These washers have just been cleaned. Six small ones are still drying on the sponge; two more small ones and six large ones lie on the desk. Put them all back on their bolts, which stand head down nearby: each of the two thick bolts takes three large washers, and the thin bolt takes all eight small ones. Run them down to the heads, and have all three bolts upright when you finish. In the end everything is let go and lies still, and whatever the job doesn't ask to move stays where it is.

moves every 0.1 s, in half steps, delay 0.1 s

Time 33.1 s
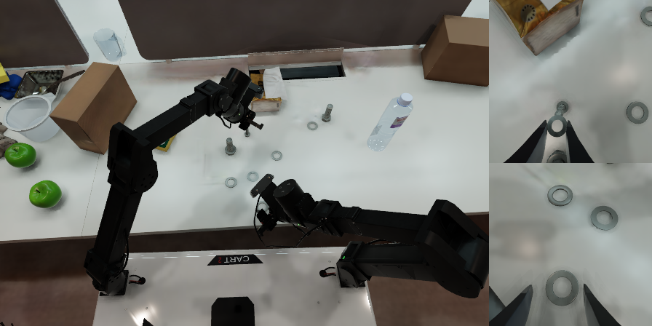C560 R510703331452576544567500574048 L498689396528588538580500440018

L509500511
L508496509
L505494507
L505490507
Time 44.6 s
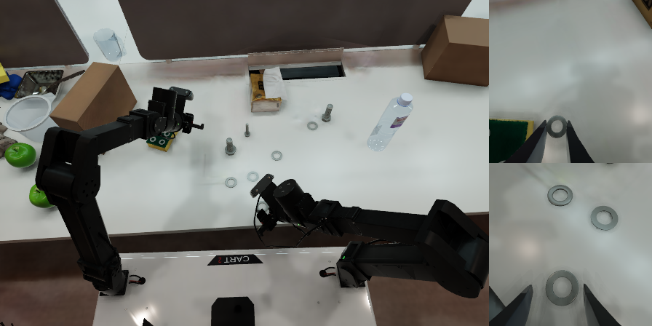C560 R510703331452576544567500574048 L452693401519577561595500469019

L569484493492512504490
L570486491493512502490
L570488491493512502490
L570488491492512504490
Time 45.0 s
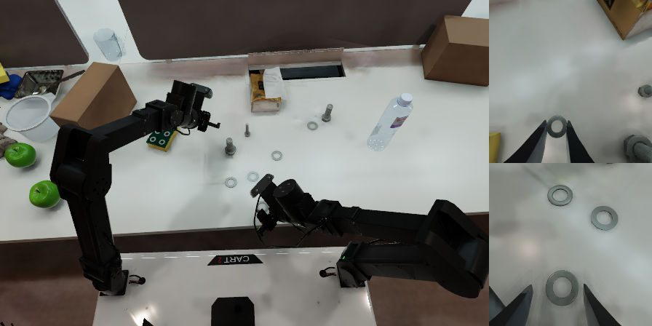C560 R510703331452576544567500574048 L466691400523580556592500461019

L567488491492510504490
L567488491492510504490
L569490493493512505490
L567488491493512505490
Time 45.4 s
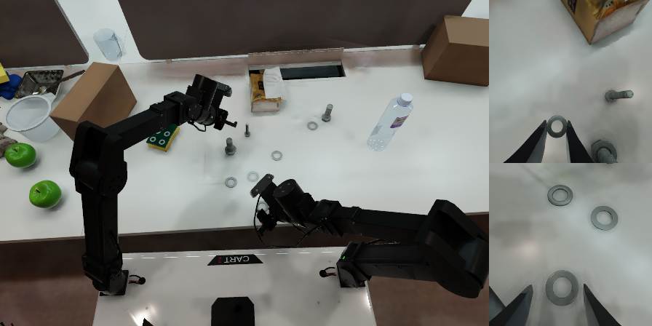C560 R510703331452576544567500574048 L480689399526583550588500453019

L560490491495510503490
L549494492495508503490
L542496494495506503490
L534496494495506503490
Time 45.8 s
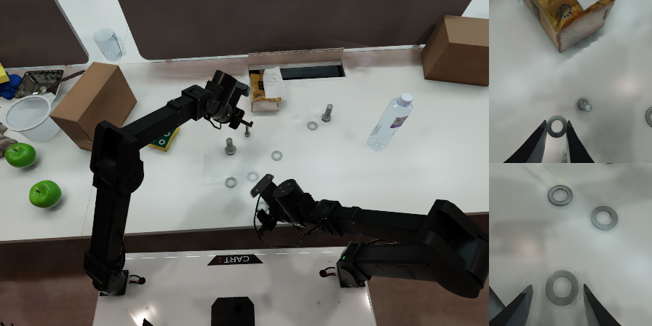C560 R510703331452576544567500574048 L491688398528585545585500447019

L527494496497504503490
L519494496499504502490
L515498497499504502490
L514502499499504502490
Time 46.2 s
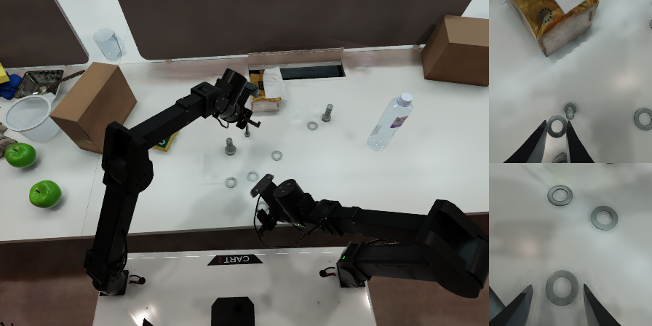C560 R510703331452576544567500574048 L496688398528586542583500444019

L513506498499504502490
L514506496499506502490
L515502497499506502490
L511498499
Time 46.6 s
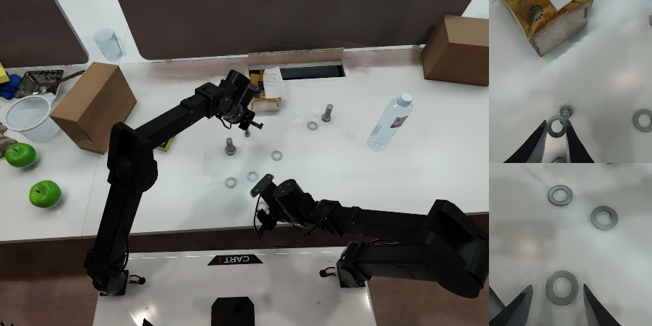C560 R510703331452576544567500574048 L498690398528587541582501443019

L507498498
L504496498
L504494498
L504494498
L504494498
L503496497
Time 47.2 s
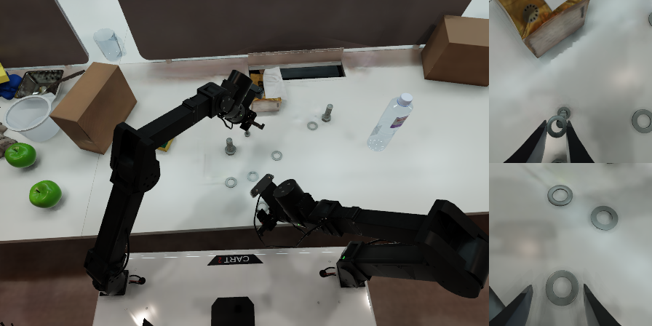C560 R510703331452576544567500574048 L499690398528587540581501442019

L501496498
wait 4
L498500499
L500504497
L500506497
L501506498
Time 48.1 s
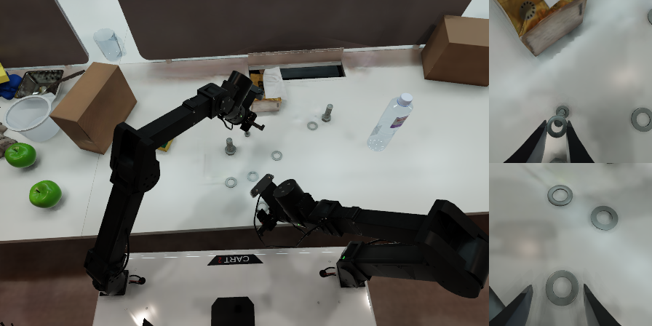C560 R510703331452576544567500574048 L499691397528588540581501441019

L500504500
L500502503
L499504502
L500506500
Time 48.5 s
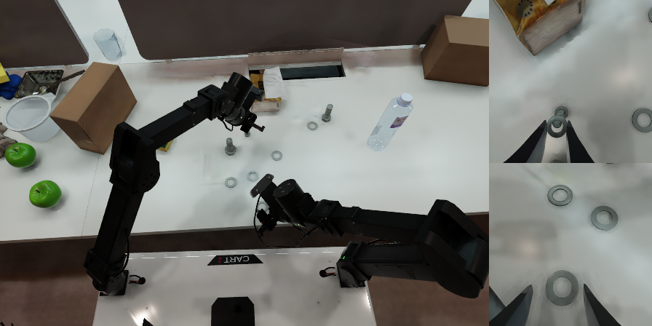C560 R510703331452576544567500574048 L499691397528587540581501441019

L500508500
L499508502
L499510502
L499512502
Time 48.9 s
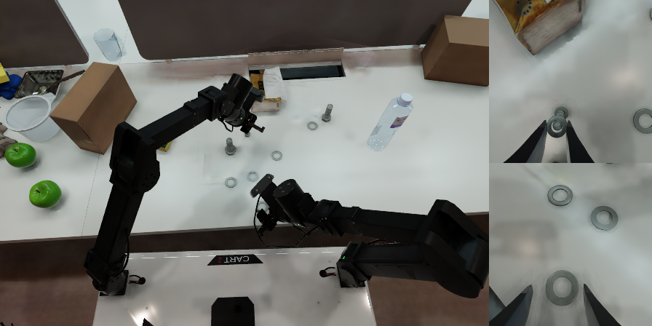C560 R510703331452576544567500574048 L499692397528587540581501441019

L499514502
L500516503
L500518503
L499522502
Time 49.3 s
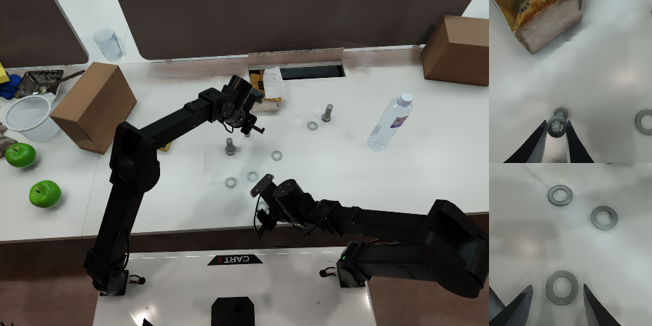C560 R510703331452576544567500574048 L499694397529587541581501441019

L497524500
L499524502
L499524502
L499522502
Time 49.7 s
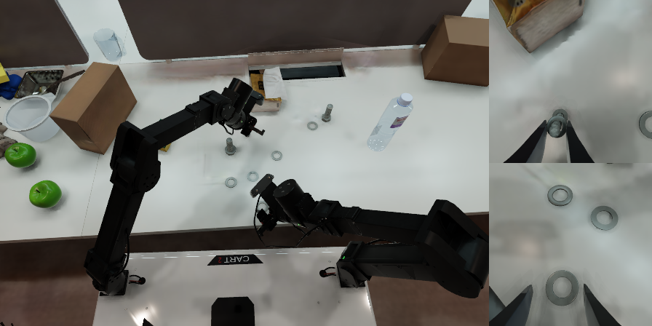C560 R510703331452576544567500574048 L499696397529587541581501441019

L499522502
L499524502
L499522502
L497522500
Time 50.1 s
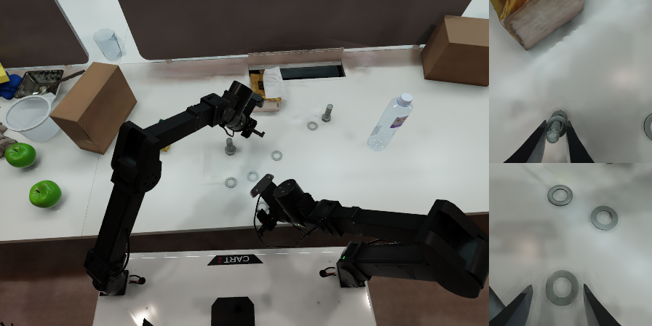C560 R510703331452576544567500574048 L499699397529587541581501441019

L497524500
L499522502
L497516503499500502514
L496514502499500502509
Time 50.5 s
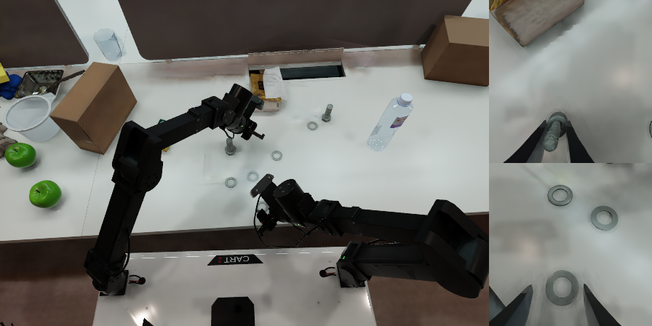C560 R510703331452576544567500574048 L499701397528587540581501441020

L497510500500500500506
L499508502
L499508502
L497504503
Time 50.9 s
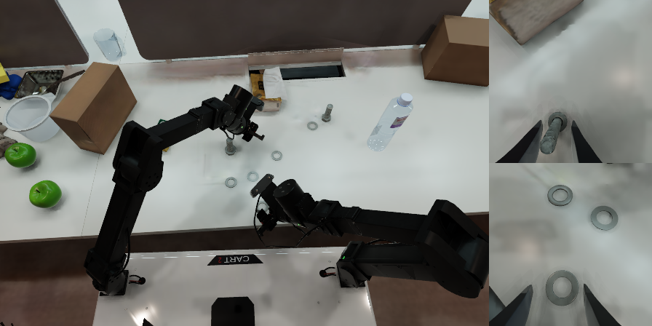C560 R510703331452576544567500574048 L499702397528587540581501441027

L497504500
L497506500
L498504499
hold
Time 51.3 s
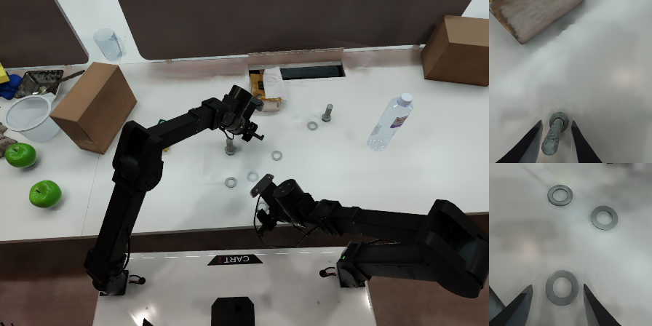C560 R510703331452576544567500574048 L499702397528587540581501441027

hold
R500510503 L497486497
R500520506 L494472492500496500500
R500520506 L489444485503490497500
R499512504 L487420484507484495500
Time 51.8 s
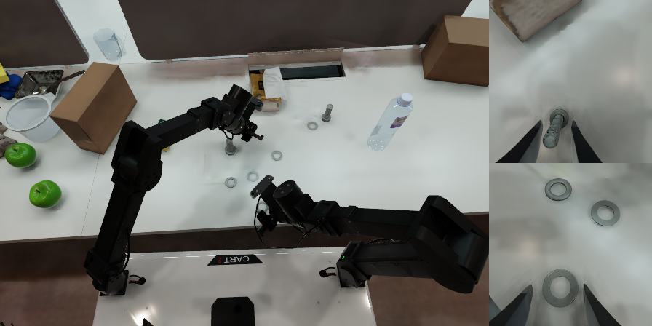C560 R510706332452576544567500574048 L498700396528587540581501442027

R497504503 L493440489507488495500
R500504500 L474466491505486497500
R503506497 L452480491505484497500
R503506497 L435478500508482496500
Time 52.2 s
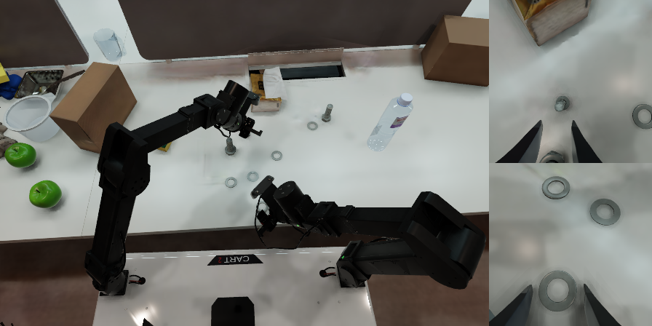C560 R510707332452575545567500574048 L495692393527585544585500448027

R503504497 L426478511511484493500
R504504495 L423488508510484495500
R504506495500500497460 L424492506508486496500
R504506495500500497460 L428490505510488495500
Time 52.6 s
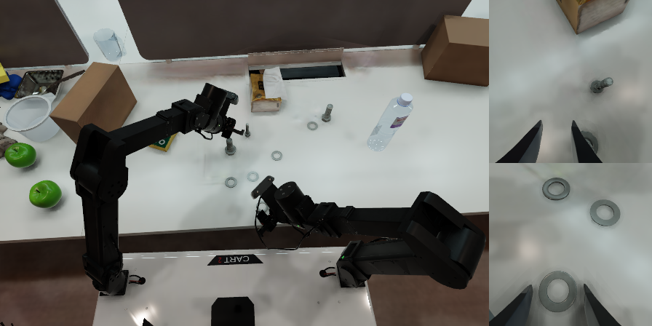C560 R510707332451575545567500574042 L480691393524583551590500457027

R506506500500500497464 L427490506510488495500
R506506500500500497465 L427492506510488495500
R504504498498500499465 L427494506510490498500
R504504498 L428496505510490498500
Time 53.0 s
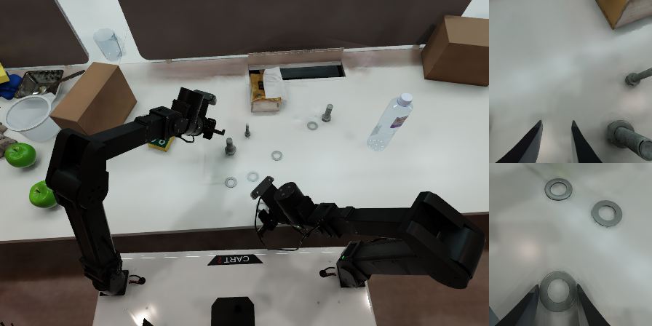C560 R509707332451575545567500574036 L465691393521580556594500465027

R501498498 L430496506510490498500
R500492500 L430496506508488496500
R499488502 L427498506508488496500
R496480507 L427500506510490498500
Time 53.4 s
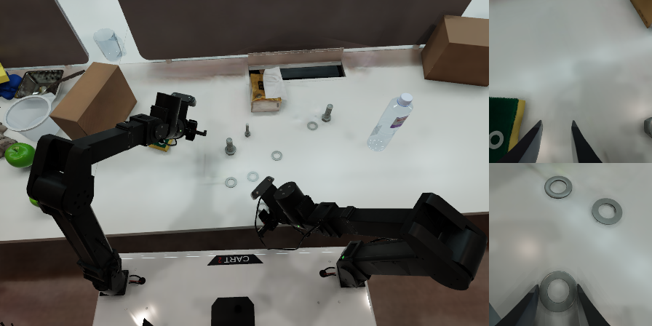C560 R510707331452576544567500574036 L451692394517578561596501472027

R493470512502502501490 L427502506510490498500
R489462517 L431502504510490498500
R478454536502504501490 L446508505510490498500
R468448554498506499490 L461516506510492498500
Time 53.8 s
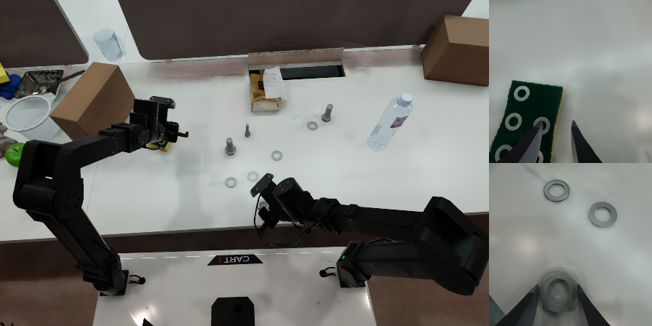C560 R510704333454578543567499574036 L437694394513575565598501480027

R471456546 L479510506507496498500
R474464546498504499490 L492502506
R469466555497506497490
R459456567499506502490
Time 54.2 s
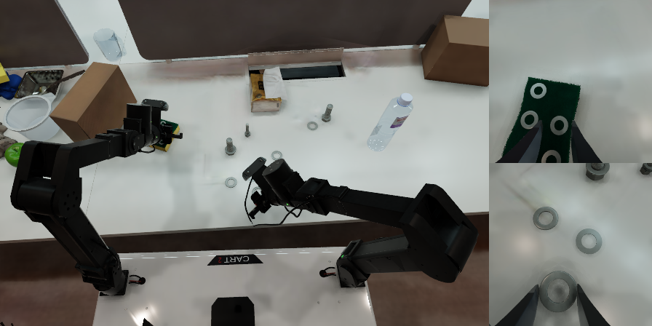C560 R506698342459581542570499571036 L433696394511573568599500483027

R460460569499504502490
R460462569499504502490
R459464567497504500490
R471472544
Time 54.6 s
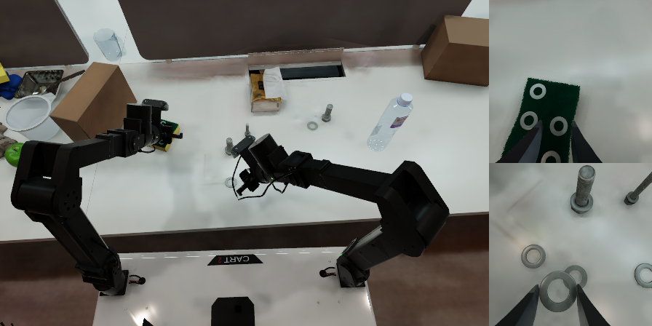C560 R499693354463583542573499568036 L433696394512573568599500483027

R474474543500502503490
R466472555499504502490
R458466572499506502490
R471474546
